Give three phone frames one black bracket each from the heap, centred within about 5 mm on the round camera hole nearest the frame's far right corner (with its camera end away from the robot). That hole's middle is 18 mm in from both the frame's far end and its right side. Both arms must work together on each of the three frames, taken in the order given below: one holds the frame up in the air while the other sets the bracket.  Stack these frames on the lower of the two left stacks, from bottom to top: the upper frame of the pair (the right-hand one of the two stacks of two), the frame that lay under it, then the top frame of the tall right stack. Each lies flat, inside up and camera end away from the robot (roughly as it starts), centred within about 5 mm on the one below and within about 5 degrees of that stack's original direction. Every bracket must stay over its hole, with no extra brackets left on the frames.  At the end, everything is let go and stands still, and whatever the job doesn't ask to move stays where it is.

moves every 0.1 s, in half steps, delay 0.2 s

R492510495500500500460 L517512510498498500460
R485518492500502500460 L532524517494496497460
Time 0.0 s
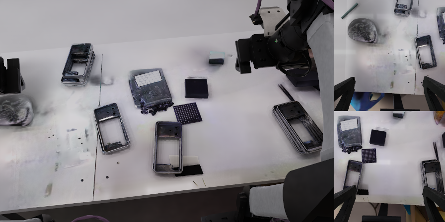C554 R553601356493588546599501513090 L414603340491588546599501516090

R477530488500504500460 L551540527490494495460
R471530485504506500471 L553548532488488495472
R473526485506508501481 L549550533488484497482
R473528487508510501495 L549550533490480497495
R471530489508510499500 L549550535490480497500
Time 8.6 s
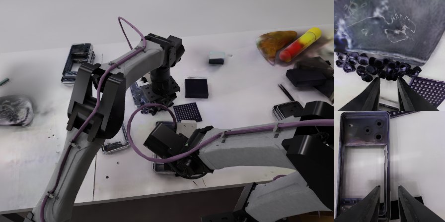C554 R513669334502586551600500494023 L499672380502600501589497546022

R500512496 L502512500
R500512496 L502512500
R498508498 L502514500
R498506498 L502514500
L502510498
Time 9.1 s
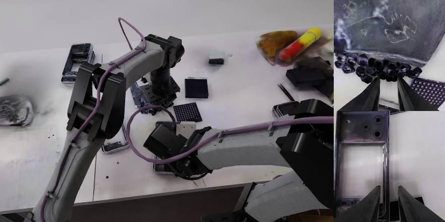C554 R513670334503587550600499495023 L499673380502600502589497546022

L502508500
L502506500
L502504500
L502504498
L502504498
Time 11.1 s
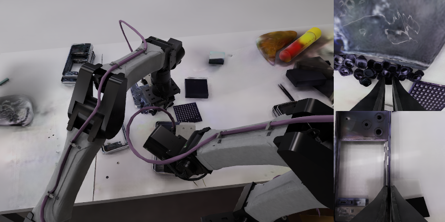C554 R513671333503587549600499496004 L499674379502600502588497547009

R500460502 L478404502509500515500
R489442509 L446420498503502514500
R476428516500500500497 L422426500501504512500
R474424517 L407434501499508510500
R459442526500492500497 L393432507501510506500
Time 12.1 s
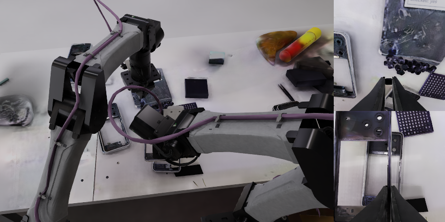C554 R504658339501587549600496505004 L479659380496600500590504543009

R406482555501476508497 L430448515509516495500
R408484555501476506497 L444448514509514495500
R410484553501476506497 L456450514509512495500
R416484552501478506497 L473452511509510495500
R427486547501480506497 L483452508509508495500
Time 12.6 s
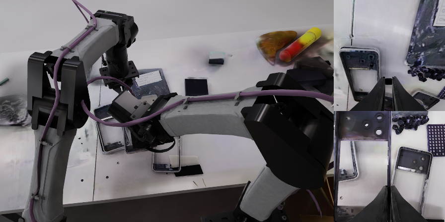C554 R488657347494587548598496519004 L466658382496600498593504538009

R437488542501484506497 L489452505510506497500
R446490535501486506497 L491452505510504497500
R453490529501488506497 L491452505510502497500
R465490525501492506497 L491452507510502497500
R467488525501494506497 L491458507508502497500
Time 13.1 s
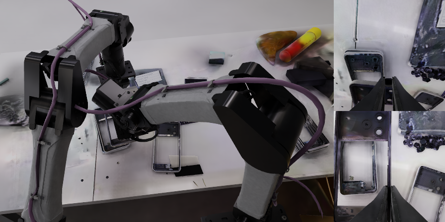C554 R478657352489587547596496529004 L465657382497600499593504536009

R469490525501494506497 L493470505506502499500
R467490525501494506497 L496486502
R469490525499494506497
R467490525499496506497
R469490525499496506497
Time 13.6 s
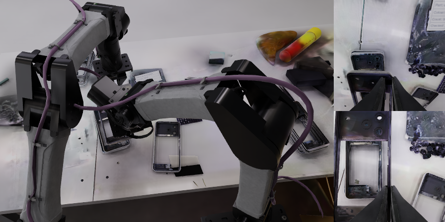C554 R475657354487587547595497532004 L464651383498600503594501535009

R476492518
R485496512
R489496513
R489496513
R489496513
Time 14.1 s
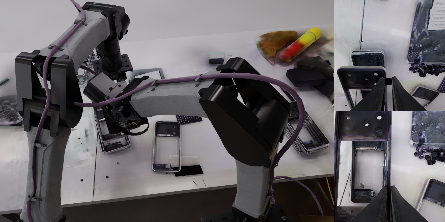C554 R472656356486587547594497534004 L464651383498600503594501534009

R489494513
R491494511
R495496506
hold
hold
hold
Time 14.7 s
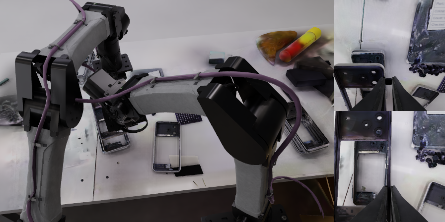C554 R471655357484587546594499534004 L464651383498600503594501534009

L488502495
L475500487
L475500489
L472498495
L474500499
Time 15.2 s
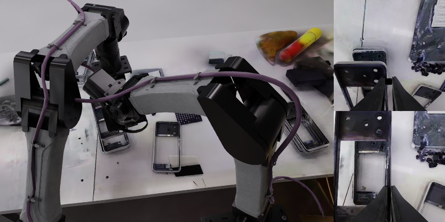C554 R471655357484587546594499534004 L462652381497600501594502535009

L480504498
L486506503
L491506507
L493510505
L495512506
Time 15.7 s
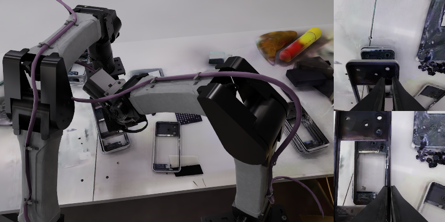C554 R471655357484587546594499534004 L459652380498600501594502535009

L495510506
L495510508
L495510506
L495510506
L495508506
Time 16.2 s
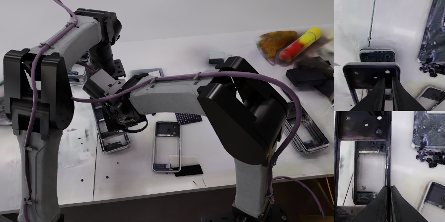C554 R471655357484587546594499534004 L459654380498600501594502534009

L495508506
L495506506
L495508506
L495506506
L495506506
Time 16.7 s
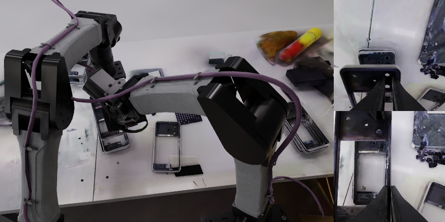C554 R471655357484587546594499534004 L459655380498600502594502534009

L494506503
L494504503
L494502503
L496502504
L496500504
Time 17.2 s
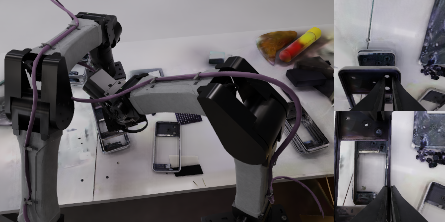C554 R471655357484587546594499534004 L459656380498600502594502534009

hold
hold
hold
hold
hold
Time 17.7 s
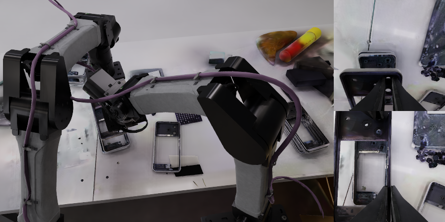C554 R471655357484587546594499534004 L458656380498600503594501534009

hold
L500500498498500500507
L500500498498500500507
L500500498498500500505
hold
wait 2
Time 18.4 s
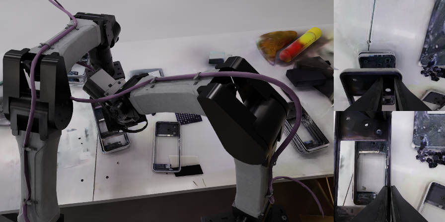C554 R471655357484587546594499534004 L458656380498600503594501534015

L500492500500500500507
L500482500500500500507
R500512496 L500474502
R499522492 L502470502
R499536490 L500482498
R501544492 L501494494
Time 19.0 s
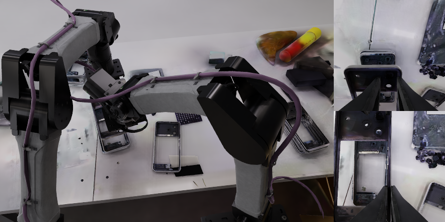C554 R471656358484587547594499534004 L458652381498600504594500535021

R500544496 L501502492
R498536498 L500502496
R496522500
R496518500
R496516500
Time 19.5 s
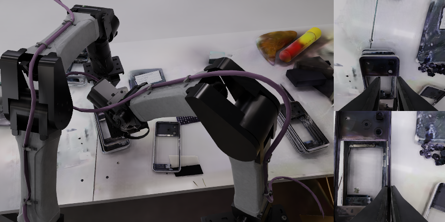C554 R472664357485588546594498534004 L458651380498600503594501535021

R498520498
R500524496
R500518496
R500512496
R500508496
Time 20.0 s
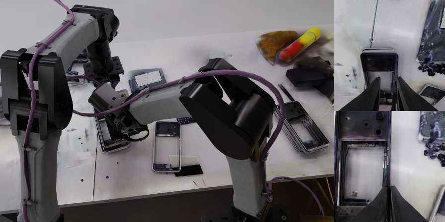C554 R471667357484587546594499534004 L458651380498600503594501535021

R500508496
R503510494
R503510494
R503510494
R503508494
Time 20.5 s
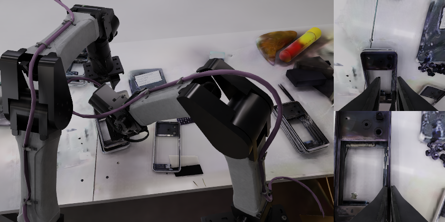C554 R471668357484587547594499534004 L458651380498600503594501535021

R503508494
R503508494
R505510494
R505508494
R502504496
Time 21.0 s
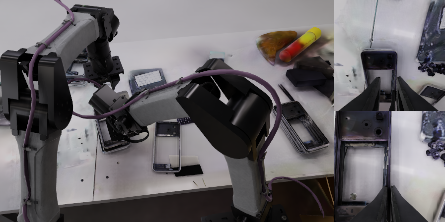C554 R471668357484587547594499534004 L458651380498600503594501535021

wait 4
R500498500
R500496500
R496496496
R493496491
R493496489
R497496494
R500496498
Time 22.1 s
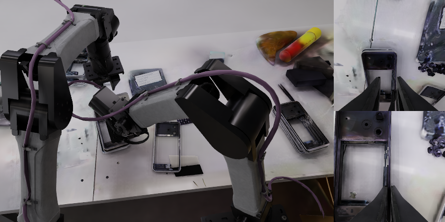C554 R470669356484587546594500534004 L458651380498600503594501535021

R502496500
R502496500
hold
R500498500
hold
R500498502
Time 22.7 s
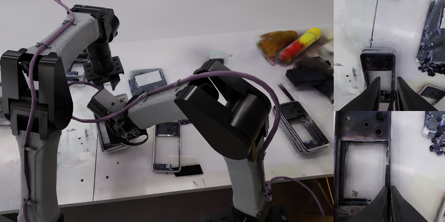C554 R470669356485587546594499533006 L458651380498600503594501535021

R500500502
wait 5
R500502500500500500519
R498500500500500500519
R498502500500500500515
hold
hold
R498498502
R494484503504500504500
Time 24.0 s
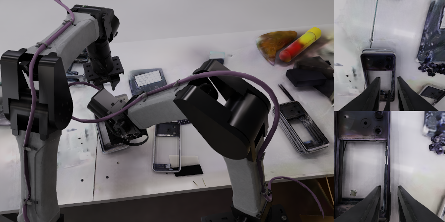C554 R471669356485587546594498533022 L458651380498600503594501535021

R491472505505500507500
R489460509507500509500
R487448511511500513500
R491428509514500518500 L516506502500492498500
R493408507518500522500 L532514501500486498500
R523422490514506516500 L552522505500476496500
R555450473507514509500 L572528507500472496500
R570480463500518502500 L571526509502470496500
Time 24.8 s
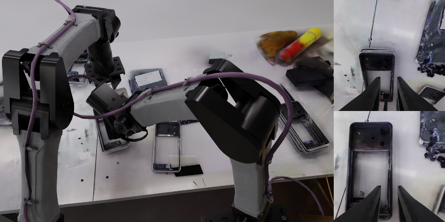C554 R470659357479583552594504533022 L461653380498600502592501538021

R579494458496520498500 L571526511505466494500
R583496456496522498500 L567526511505462494500
R587496453496522498500 L569526513505460494500
R591496451496524496500 L567526513503462494500
R591496451496524496500 L563526511503462494500
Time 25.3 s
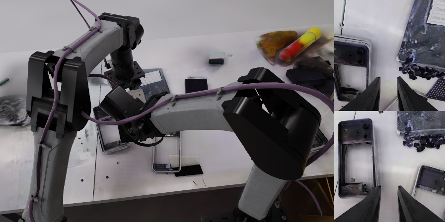C554 R483657349485584553598503522022 L475659381499600501585500552021

R593498451496524496500 L557524508502464496500
R598502450494524495500 L546522505502470496500
R598504450495524493500 L538522502502476498500
R595504452495524493500 L530522499502482498500
R572506463497518494500 L522516502502486498500
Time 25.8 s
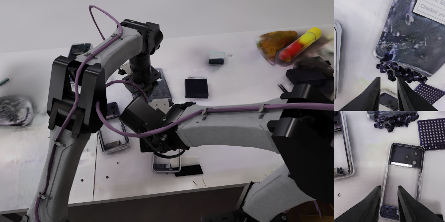C554 R499657341494585552600502508022 L486664382501600502576498565021

R560520468497514494500 L518518500502490498500
R551532473496512496500 L516522498500494500500
R549540475496510496500 L515526493
R540532480500510498500 L513530489
R527518489502508502500 L509526491
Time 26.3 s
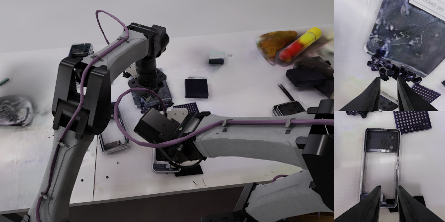C554 R510661335502587549600498500022 L489666382501600503573497568021

R517516496504506502500 L505520492
R510514499504504502500 L503516494
R508518499 L501514494
R510522499 L501514492
R510526497 L501514492
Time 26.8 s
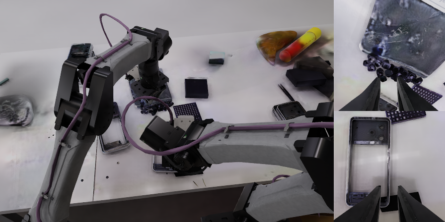C554 R512664334503587549600499497022 L491667382501600504573496568021

R510526497 L501512494
R510518497 L500506498
R510512499
R510508499
R510508497
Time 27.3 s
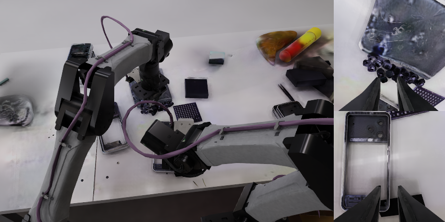C554 R512667334503587549600499496022 L491669381501600503572497569021

R513508495
R515508495
R513506495
R506502499
hold
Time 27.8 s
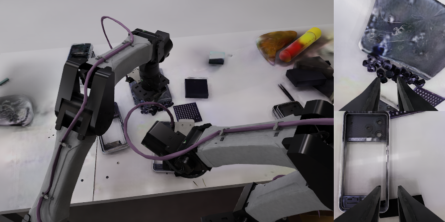C554 R513668333504587549600498496022 L491669381501600503572498569021

hold
hold
R495502508 L504504496
R490506515 L511508493
R488506515 L511508495
R491508511 L510506497
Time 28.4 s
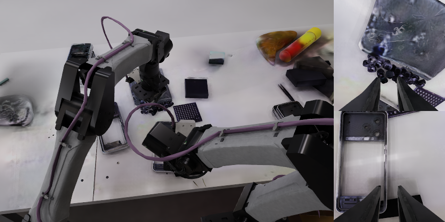C554 R513668334503587550600499496022 L491670380501600502572498569021

R491506507 L506506503
R493506507 L502506502
R493508505 L502506504
R498512504 L502510504
R498516502 L502510504
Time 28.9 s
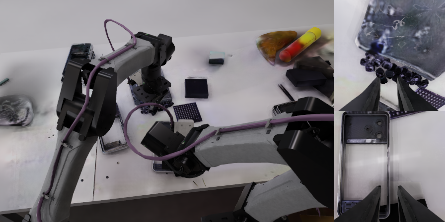C554 R512669335503586550600500495022 L492671380501600502572499569021

R500516500 L502510502
R502514500 L502508502
R502510500 L502506504
R500510500 L502504504
R502512498 L502504504
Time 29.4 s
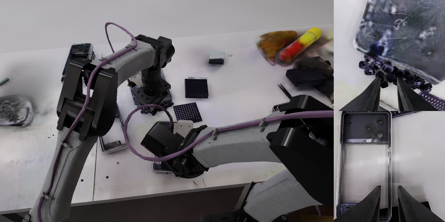C554 R511670335502586551600500495022 L492673380501600502572498569021

R502512498 L502504504
R502512498 L502504504
R502510498 L502502502
R502510498 L500502502
R502510498
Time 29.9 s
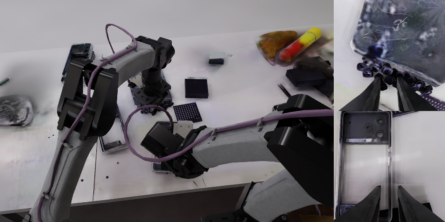C554 R511671335502586551600500495022 L492674380501600502572498569021

R502510498 L502500502
R502510498 L502502502
R502506498
R500504500
hold
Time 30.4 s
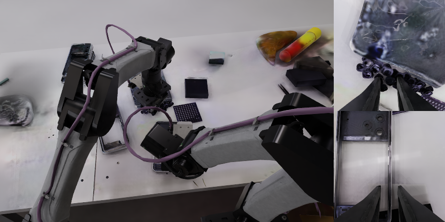C554 R512672335503587550600499496022 L492674380501600502572498569021

hold
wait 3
L500498502
L502496502
R498500498500500502478 L500498502502500500486
R498500498500500502478 L500496502502500500486
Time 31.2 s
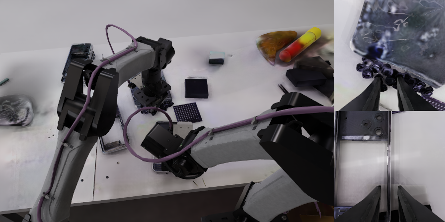C554 R512673335504587550600498496022 L492674380501600502572498569021

R498500498500500502493 L502498502502500498493
hold
hold
hold
L502474500502500502500
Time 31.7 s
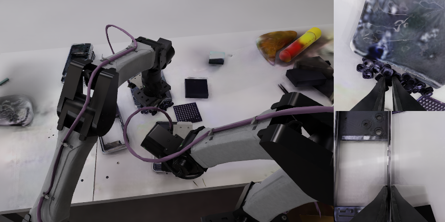C554 R512673335503587550600498496004 L492674380500600502572498569009

L502452500502500504500
R500486498 L498424502503500508500
R500472500 L492400501505500511500
R502462500 L483398494501500514500
R493430507 L455410487496510516500
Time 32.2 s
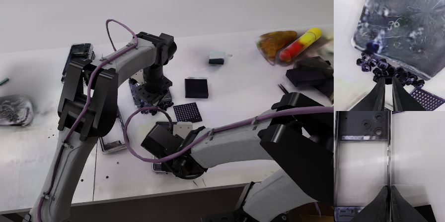C554 R512672335503587550600499496004 L494667382500600506572496569009

R483400512 L431420487493520513500
R457410526502492500497 L407448482489532513500
R444438532500484496497 L394450491491538507500
R449474529497480492497 L402448498496538502500
R443492530495476491497 L413440503500540498500
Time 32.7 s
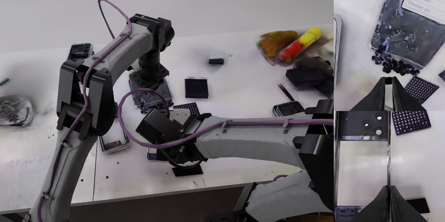C554 R506658338498586552600503498004 L484659382494600503579503562009

R430490539499476494497 L427440505503542494500
R423486544500476498497 L435444503503542494500
R414482551504476500497 L445450502503536492500
R410482553504474502497 L455450503503530492500
R412482553504476502497 L466452502505526492500
